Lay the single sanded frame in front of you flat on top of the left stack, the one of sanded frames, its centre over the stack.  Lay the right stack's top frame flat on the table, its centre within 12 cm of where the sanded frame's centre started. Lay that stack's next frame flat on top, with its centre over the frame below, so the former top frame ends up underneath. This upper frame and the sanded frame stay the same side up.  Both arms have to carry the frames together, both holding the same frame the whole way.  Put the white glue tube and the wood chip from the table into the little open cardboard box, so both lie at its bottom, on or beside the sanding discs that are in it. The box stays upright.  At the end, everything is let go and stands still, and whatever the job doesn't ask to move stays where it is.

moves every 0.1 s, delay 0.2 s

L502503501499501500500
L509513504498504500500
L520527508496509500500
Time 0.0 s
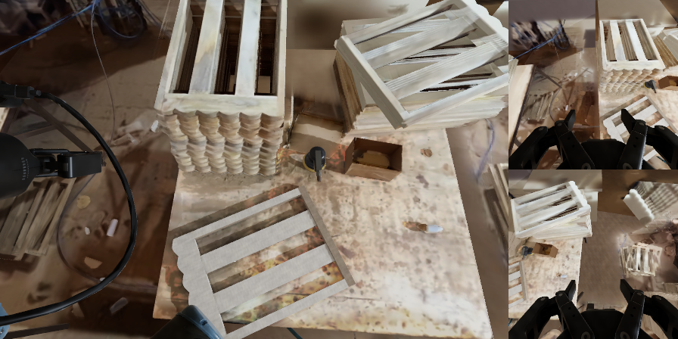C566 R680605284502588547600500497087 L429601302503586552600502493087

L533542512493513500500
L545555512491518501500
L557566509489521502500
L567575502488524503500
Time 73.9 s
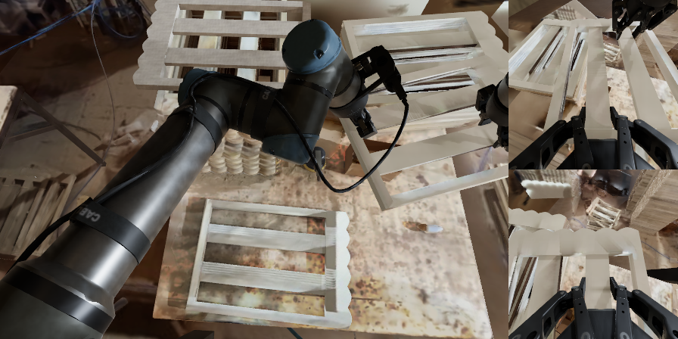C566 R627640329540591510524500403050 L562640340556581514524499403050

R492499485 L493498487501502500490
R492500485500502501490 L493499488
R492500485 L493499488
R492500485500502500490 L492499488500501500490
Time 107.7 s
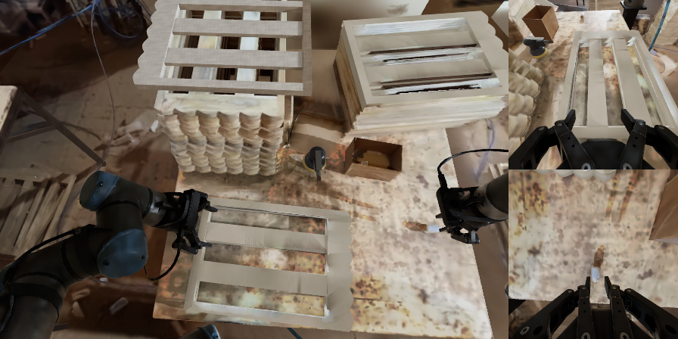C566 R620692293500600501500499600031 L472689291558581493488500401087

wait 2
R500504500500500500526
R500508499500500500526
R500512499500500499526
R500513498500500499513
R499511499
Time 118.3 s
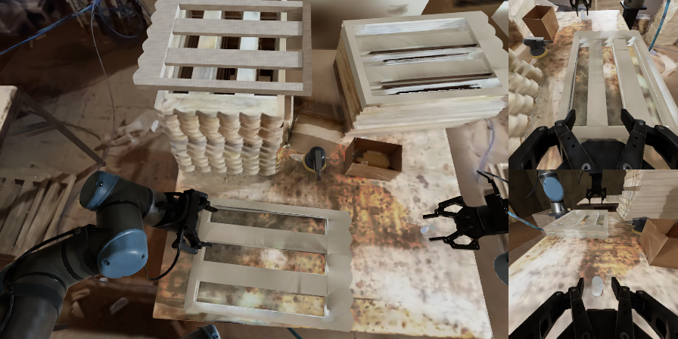C566 R614702292417555498497500600058 L472689291558581493488500401087

R500502500
R500503500
R500503500500500501500
hold
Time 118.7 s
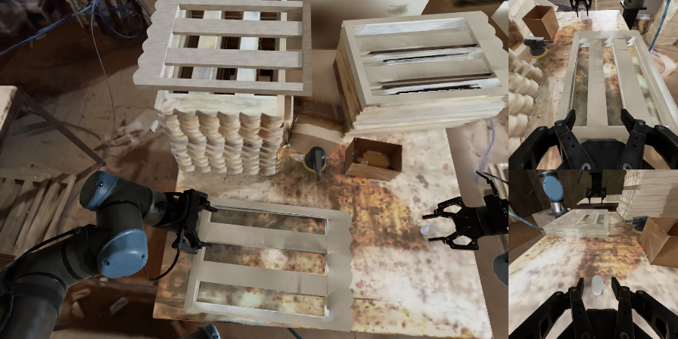C566 R614702292417555498497500600058 L472689291558581493488500401087

hold
hold
hold
R500499500500500500460
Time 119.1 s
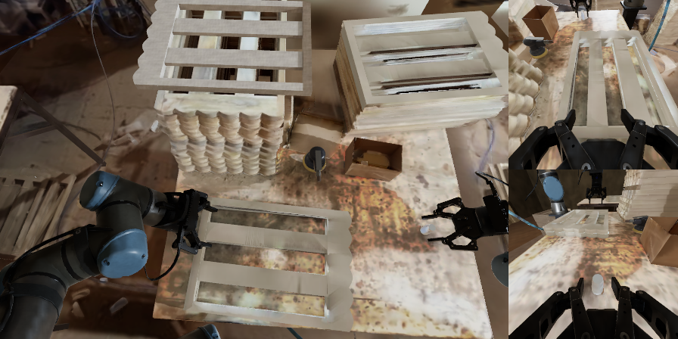C566 R614703292416554498497500600058 L472689291558581493488500401087

R500499500500500500460
R500499500500500500460
R500499500500500500460
R500499500500500500473
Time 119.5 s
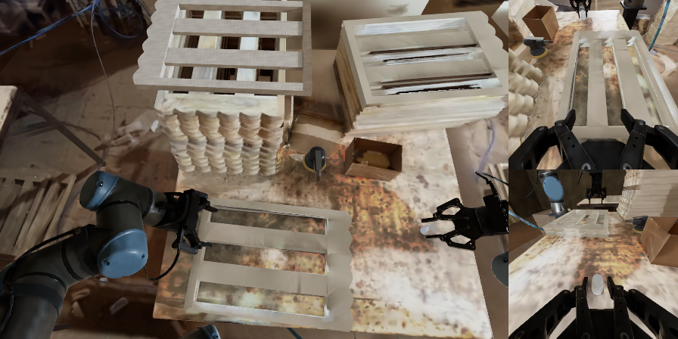C566 R614703292416554498497500600034 L472689291558581493488500401087

R500499500500500500477
R500500500500500500478
R500500500500500500478
R500494500
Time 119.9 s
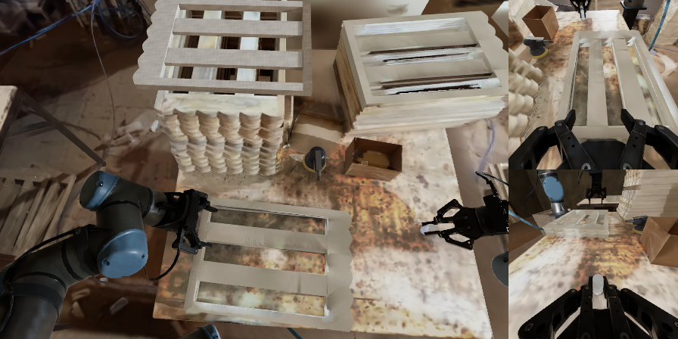C566 R614703292416554498497500600022 L472689291558581493488500401087

R500488500
R500483500
R500484500
R500484500
R500484500
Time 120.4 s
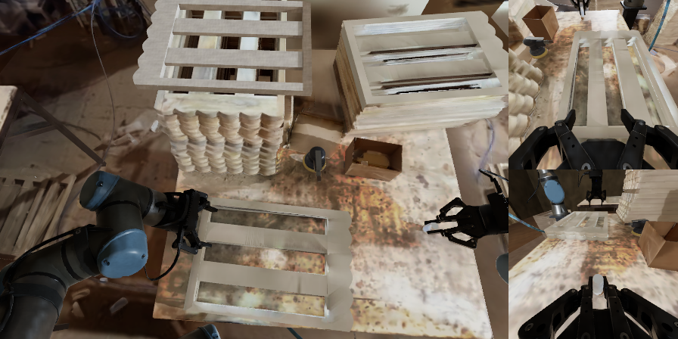C566 R614699292416554498497500600022 L472689291558581493488500401087

R500483500
R500483500
R500489500
R500496501
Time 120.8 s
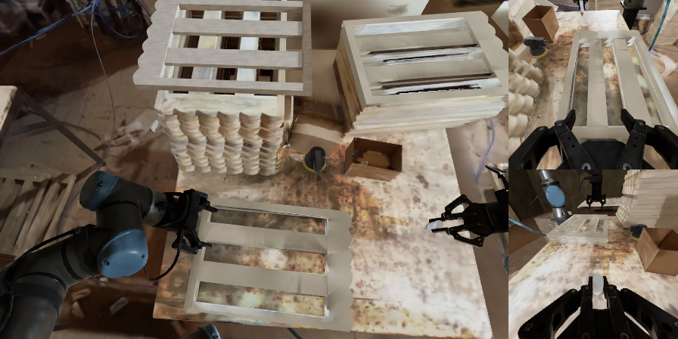C566 R614693292416554498497500600022 L472689291558581493488500401087

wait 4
R498501502501499499490
R492503508505494496490
R483505516510488490490
R473504523515481486490
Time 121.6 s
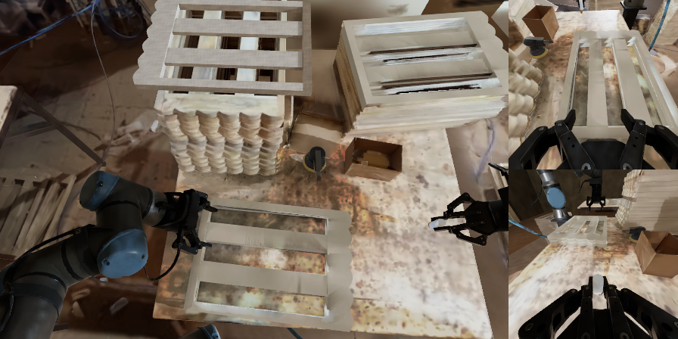C566 R614691293417555497496499600022 L472689291558581493488500401087

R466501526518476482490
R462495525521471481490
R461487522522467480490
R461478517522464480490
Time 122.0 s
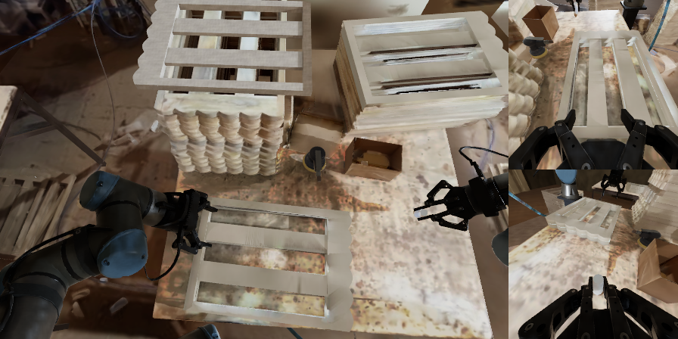C566 R604693301430571490471485594022 L472689291558581493488500401087

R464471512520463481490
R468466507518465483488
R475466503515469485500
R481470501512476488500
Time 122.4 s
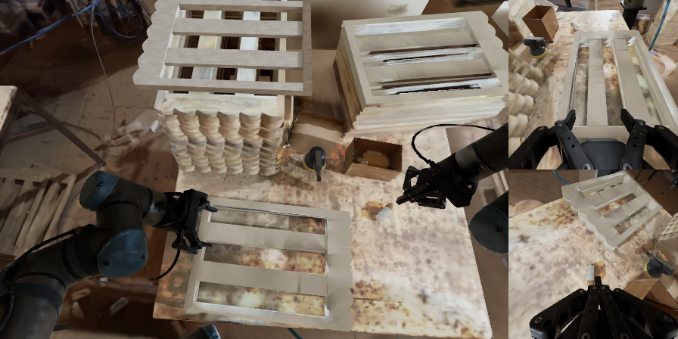C566 R591685307456589485429476566000 L472689291558581493488500401087

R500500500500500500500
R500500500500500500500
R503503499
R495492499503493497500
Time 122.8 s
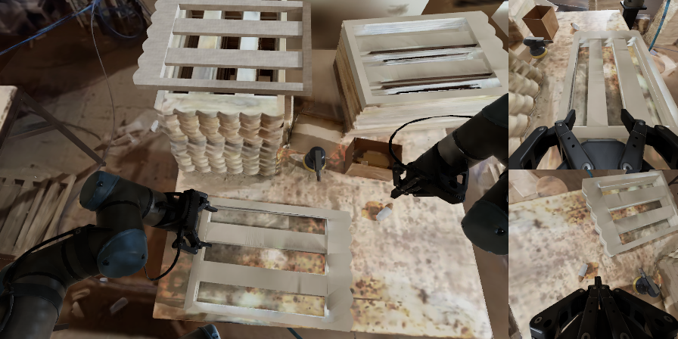C566 R586678308469594486415479548000 L472689291558581493488500401087

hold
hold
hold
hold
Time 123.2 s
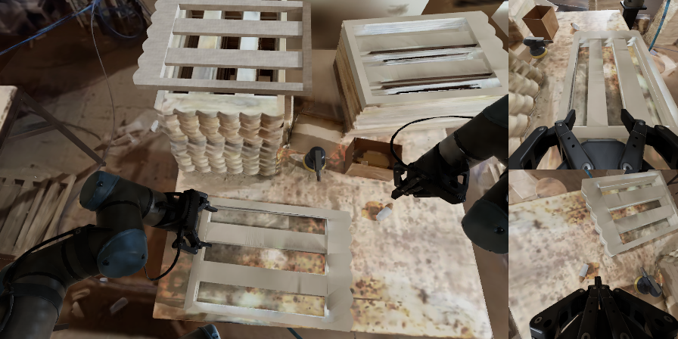C566 R586678308470594486414479546000 L472689291558581493488500401087

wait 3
R500501500500500500540
R500502500500500499540
R502507499501503498540
R503512498501505496537
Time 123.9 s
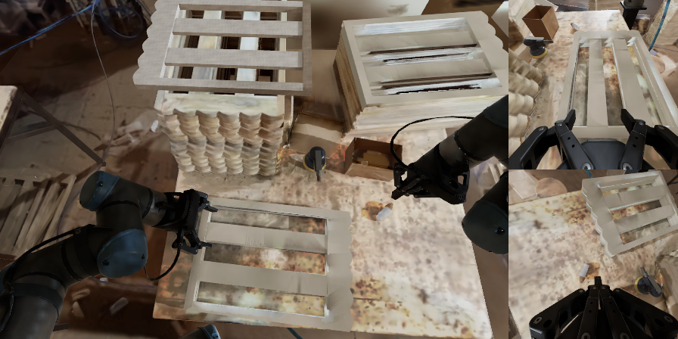C566 R586678308470594486414479546007 L472689291558581493488500401087

R503514497501507494525
R502512498501508494512
R503512498502509493500
R503512498502509493500
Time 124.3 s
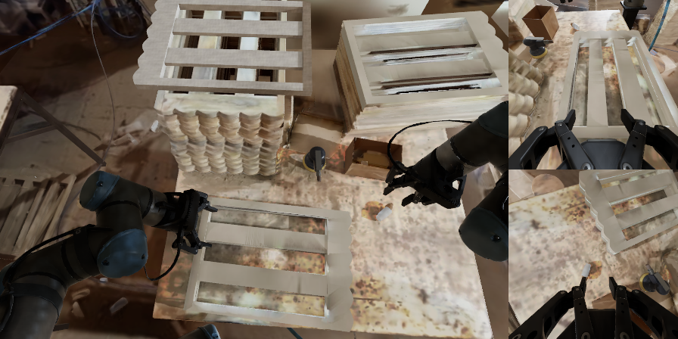C566 R587681308474596489416483551050 L472689291558581493488500401087

R503511498502509493500
R503510499501509494500
R503511498501509494500
R502511499501508493500
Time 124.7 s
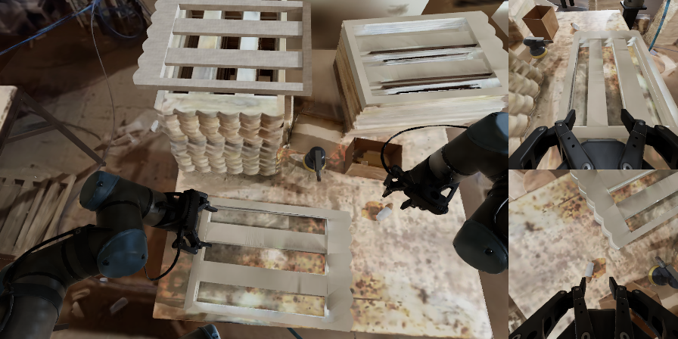C566 R588685307481598494421489560050 L472689291558581493488500401087

R502512498502508493500
R503512498502508493500
R503511498502509493500
R503511498501509493500
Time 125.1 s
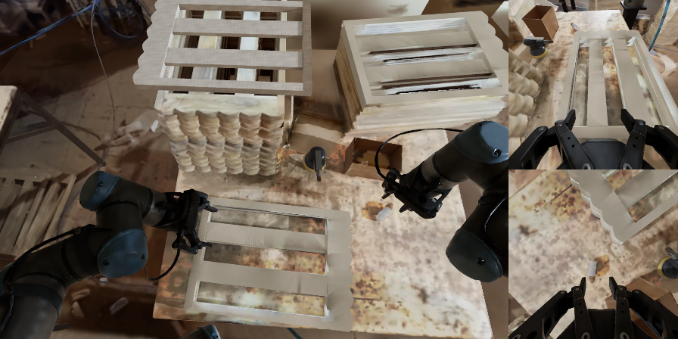C566 R589689307489599497427494568050 L472689291558581493488500401087

R503513498501509493500
R502513498501508494500
R502514498501505495500
R502514498501503497500
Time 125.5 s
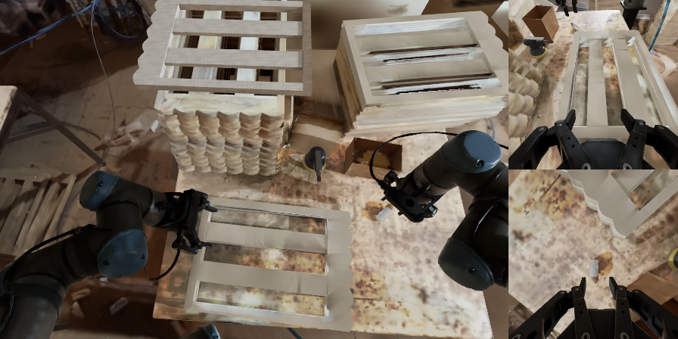C566 R591693306497600500435498576050 L472689291558581493488500401087

R501513499
R501511499
R500510499
R501510499
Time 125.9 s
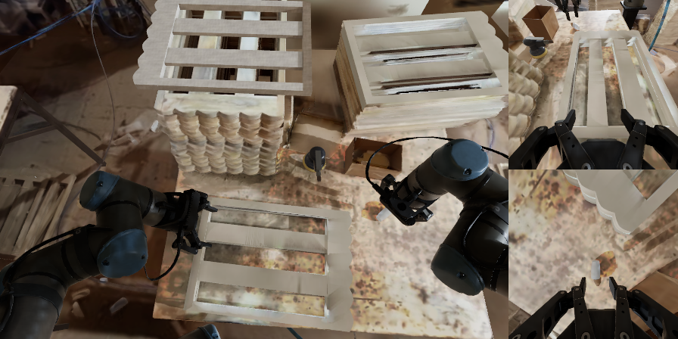C566 R591697306500600501438499578050 L472689291558581493488500401087

R500509499
R500508499
R500508500
R500508500
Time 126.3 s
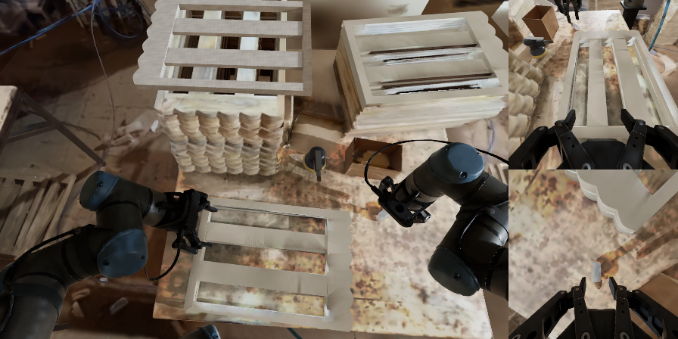C566 R592700305500600501438499578050 L472689291558581493488500401087

R500507500
R500506499
R500505499
R500505500
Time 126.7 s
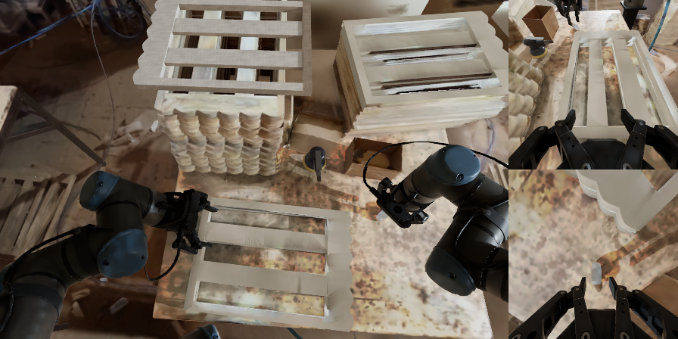C566 R591702306500600501438499578050 L472689291558581493488500401087

R500504500
R500505500
R500504500
R500505500
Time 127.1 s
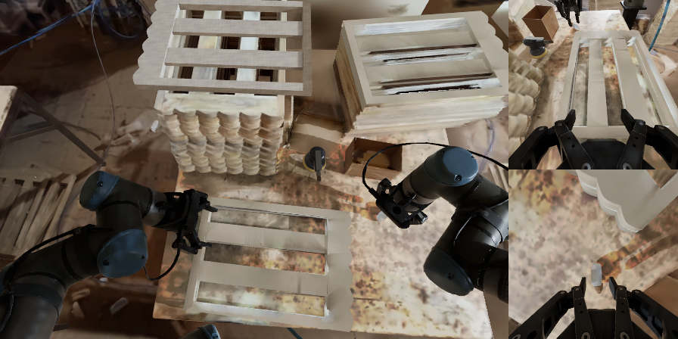C566 R592703305500600501438499578050 L472689291558581493488500401087

R500504499
R500504499
R500504499
R500504500
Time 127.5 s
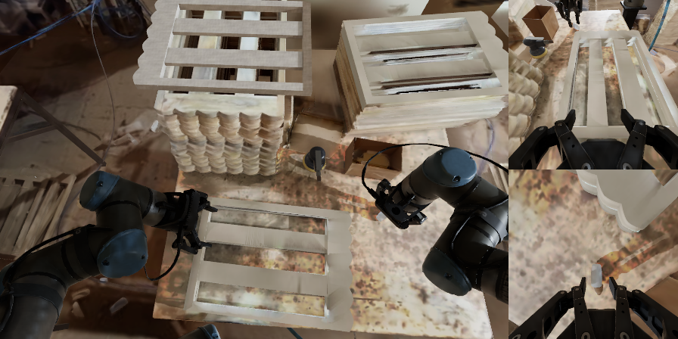C566 R592704305500600501438499578050 L472689291558581493488500401087

R500504500
R500504500
R500504500
R500504499
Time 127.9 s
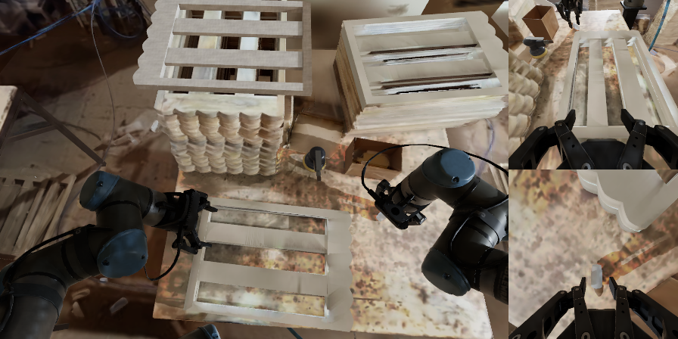C566 R591705306500600501438499578050 L472689291558581493488500401087

R500503499
R500502499
hold
hold
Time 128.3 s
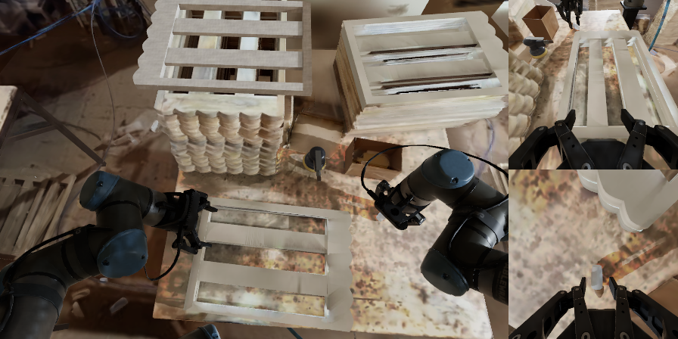C566 R592706305500600501438499578050 L472689291558581493488500401087

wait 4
R500501500500500500460
R500501500500500500460
R500501501500500500460
R500501500500500500466
R500500500500500500477
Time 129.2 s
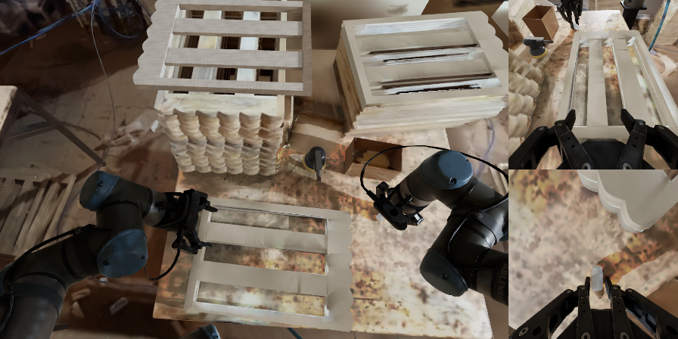C566 R591706305500600501438500578028 L472689291558581493488500401087

R500499501500500500477
R500493501500500500478
R500487501
R499487501
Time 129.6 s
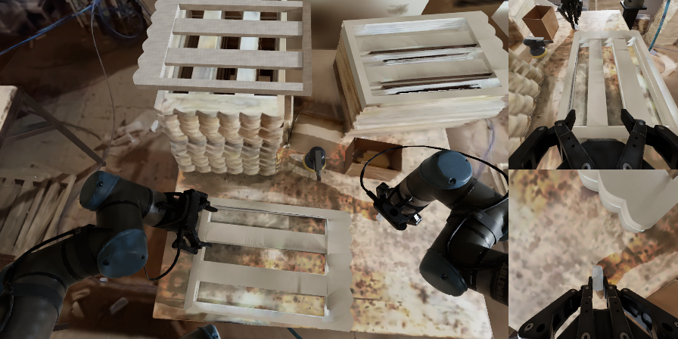C566 R592707305501600500438500578022 L472689291558581493488500401087

R499487501
R499486501
R499487501
R499493501
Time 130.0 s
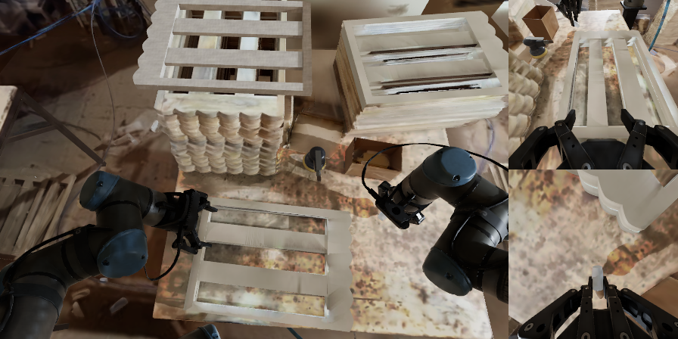C566 R592703305501600500438500578022 L472689291558581493488500401087

R499498501
R499498501
R499498501
R499498501
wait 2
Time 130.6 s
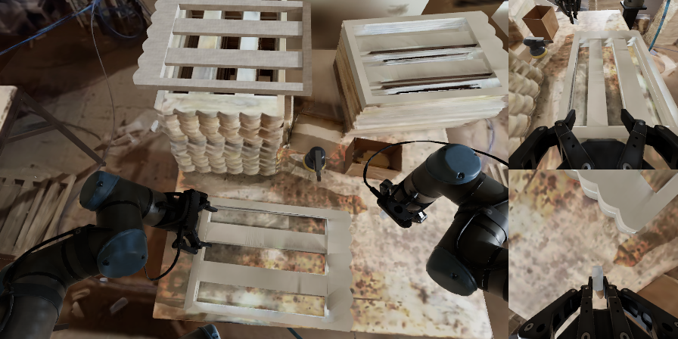C566 R592701305501600500438500578022 L472689291558581493488500401087

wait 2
R499494503500497499490
R495479509499490498490
R490459515499481496490
R489446518498475495490
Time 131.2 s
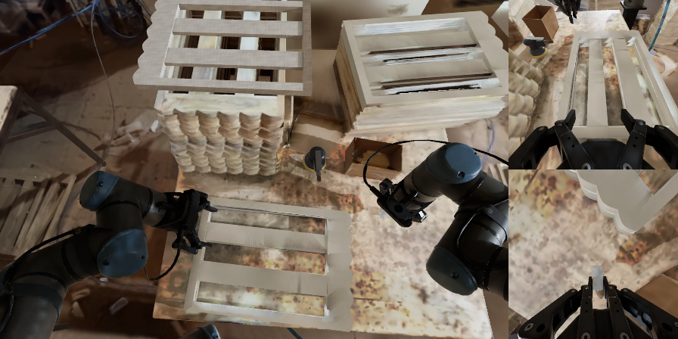C566 R591699306501600500436500577022 L472689291558581493488500401087

R492445516498476494490
R496460510498483496490
R498480504499492498490
R500495500
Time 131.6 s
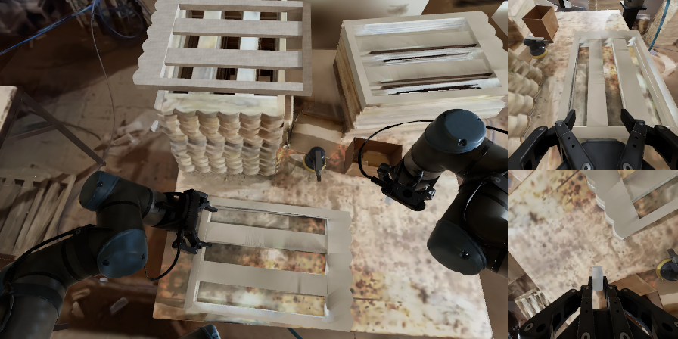C566 R588681312507600499418506556022 L472689291558581493488500401087

hold
hold
hold
R500501506500498500490
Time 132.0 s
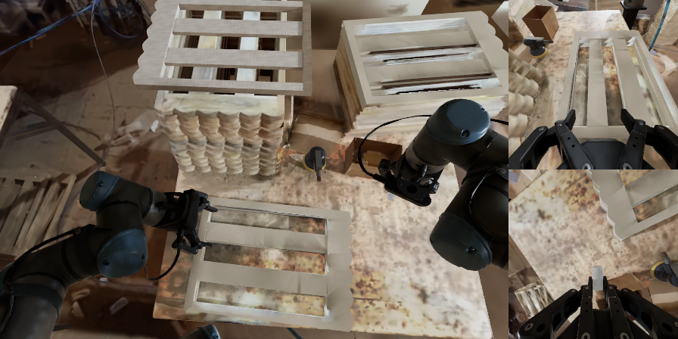C566 R588678313508600499415507553022 L472689291558581493488500401087

R497499523499492499490
R496498545498486498490
R497498561497481498490
R500500565497480498490
R503502558497481498490
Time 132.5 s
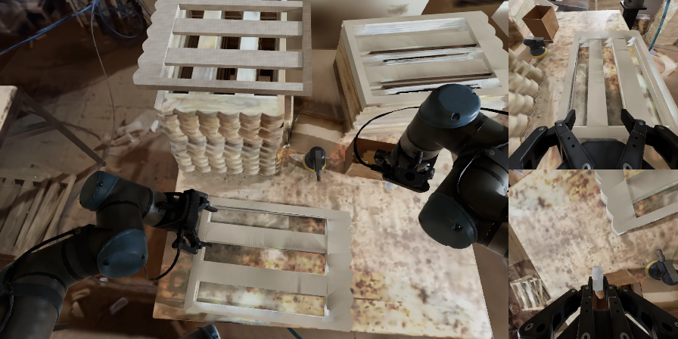C566 R587677323509600499410509542022 L472689291558581493488500401087

R504503540498487498490
R503503519499494499490
R501502505
hold
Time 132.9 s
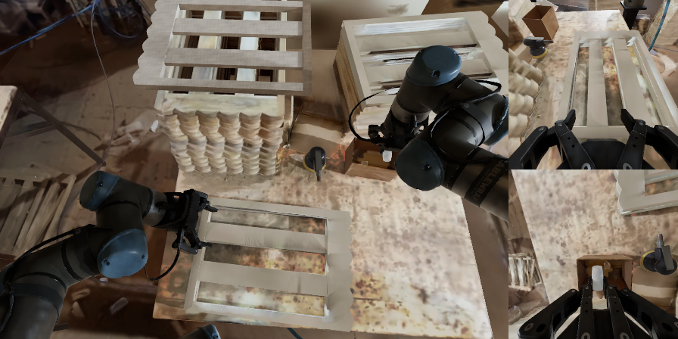C566 R588677341512599498403512522022 L472689291558581493488500401087

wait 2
R501503500
R500505499
R500511499
R500515499
R500518499
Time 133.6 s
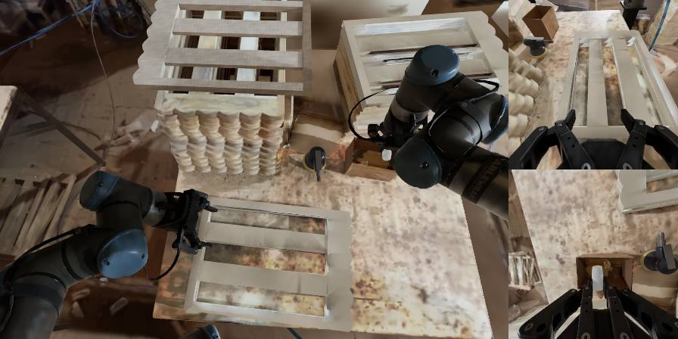C566 R588678342512599498403512522022 L472689291558581493488500401087

R500517499
R500517499
R500516499
R500512499
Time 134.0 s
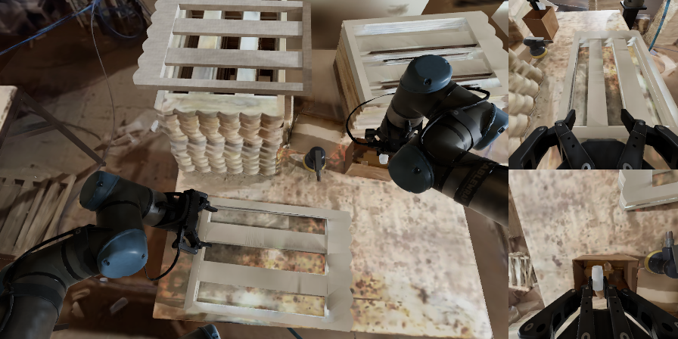C566 R588684341512599498403512522022 L472689291558581493488500401087

R500511499
R500511499
R500512499
R500510499
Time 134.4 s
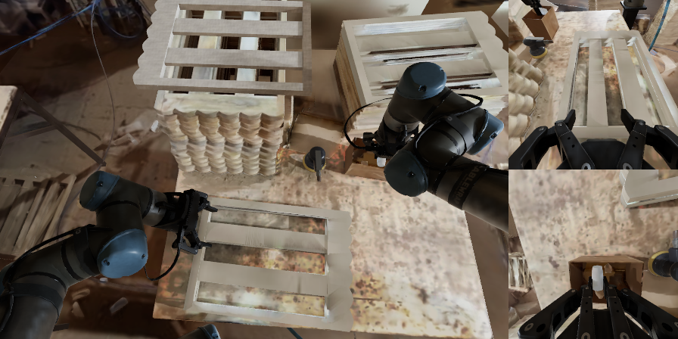C566 R588688341512599498403512522022 L472689291558581493488500401087

R500510499
R500510499
R499509499
R499507499
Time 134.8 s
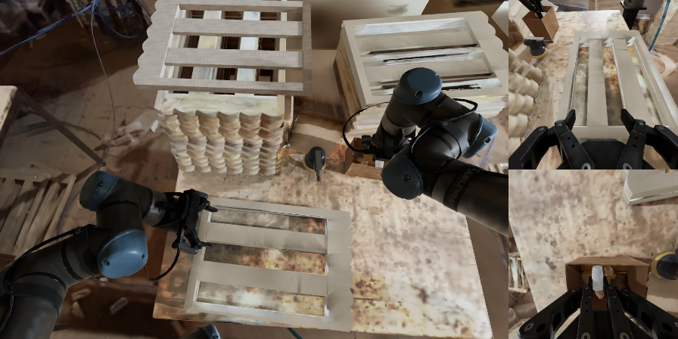C566 R588692341512599498403512522022 L472689291558581493488500401087

R500507499
R500507499
R500507499
R500506499
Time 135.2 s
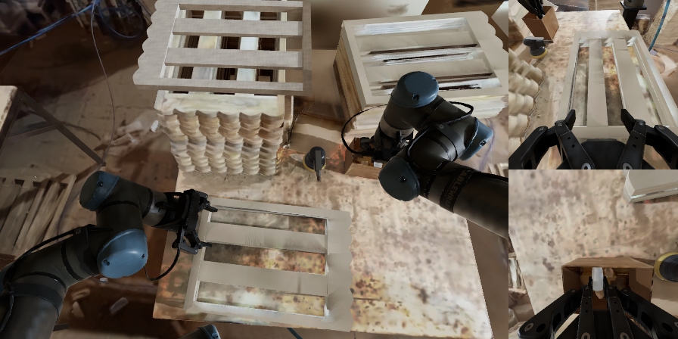C566 R588694341512599498403512522022 L472689291558581493488500401087

R500505499
R500504499
R500504499
R500504499
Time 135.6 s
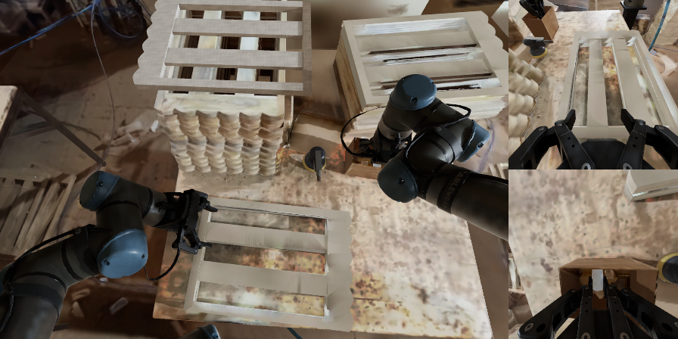C566 R588696341512599498403512522022 L472689291558581493488500401087

R500504499
R500504499
R500504499
R500504500
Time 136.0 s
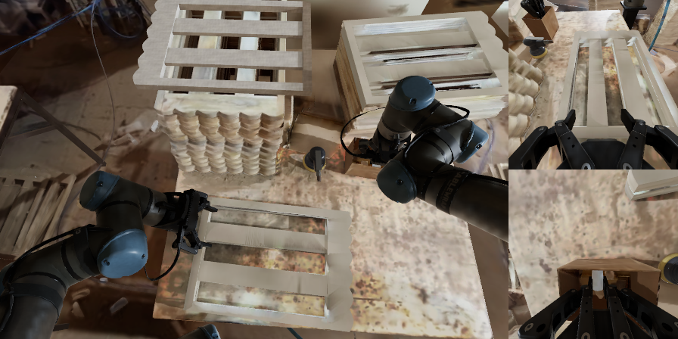C566 R588697341512599498403512522022 L472689291558581493488500401087

R500504500
R500504499
R500503499
R500504499
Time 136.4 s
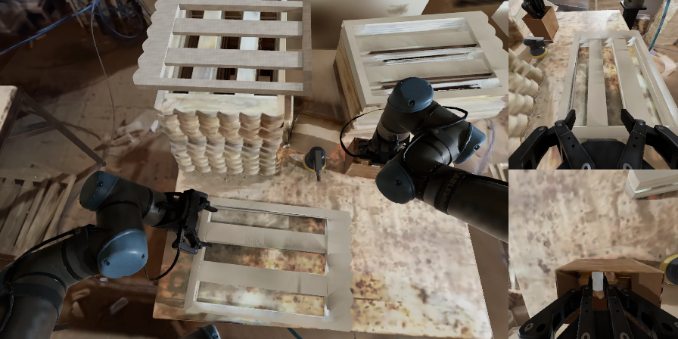C566 R588698341512599498403512522022 L472689291558581493488500401087

R500504500
R500504499
R500502499
hold
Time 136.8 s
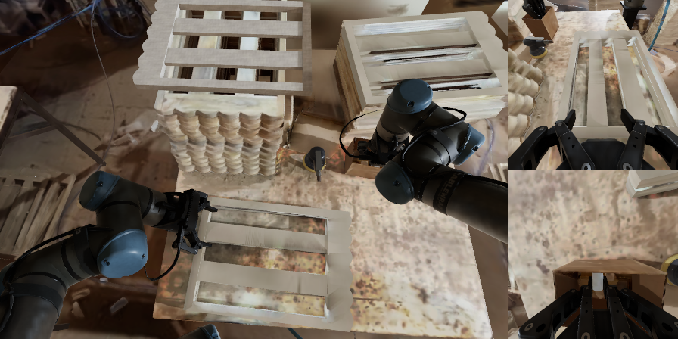C566 R588699341512599498403512522022 L472689291558581493488500401087

hold
hold
R500500499500500500514
R500500500500500500512
R500496500500500500512
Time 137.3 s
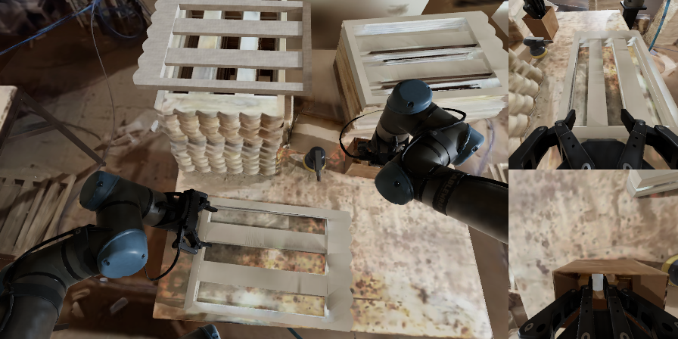C566 R588699341512599498403512522022 L472689291558581493488500401087

R499492500500500500507
R499486500
R499483500
R499481500
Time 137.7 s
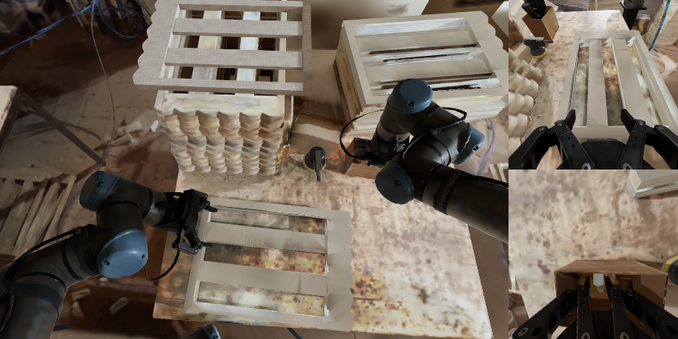C566 R588698341512599497403512522034 L472689291558581493488500401087

R499481500
R499481501
R499481501
R499481501
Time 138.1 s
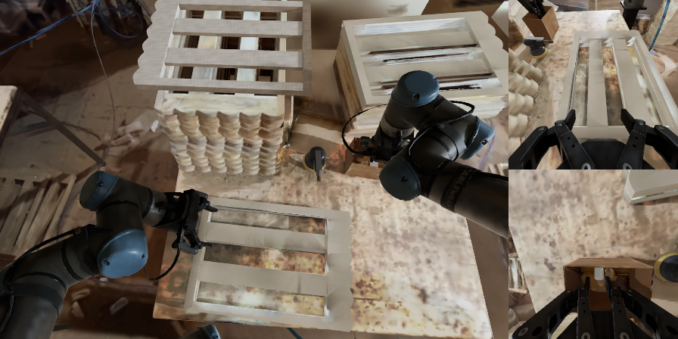C566 R588692341512599497403512522034 L472689291558581493488500401087

R499481500
R499481500
R499481500
R499487501
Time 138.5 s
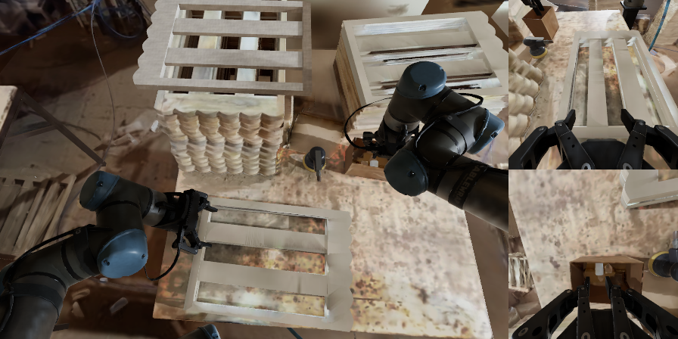C566 R588686341512599497403512522034 L472689291558581493488500401087

R499493500
R499498500
R499498500
R499498500
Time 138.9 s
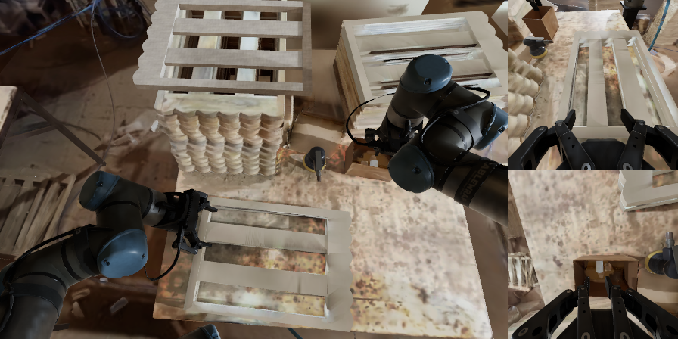C566 R588683341512599497403512522034 L472689291558581493488500401087

R499498500
hold
R500493500500500500540
R500488500500500500540
R500483500500500500540
R500483501500500500540
R500489501500500500528
